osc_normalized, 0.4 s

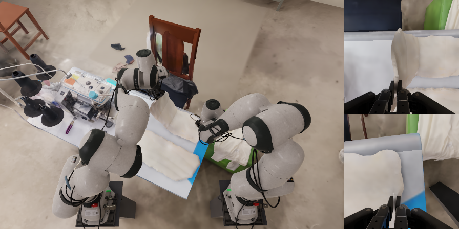R 374 -221 45, 1 1 -100, -52 -85 -1, 9. L 512 68 238, -5 -9 -100, -46 -88 10, 9. Camera -145 -40 1288, 46 1 -89, -1 -100 -2

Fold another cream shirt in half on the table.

[-0.004, -0.001, -0.029, 0.000, 0.000, 0.000, 1.00, 0.001, -0.001, -0.035, 0.000, 0.000, 0.000, 1.00]
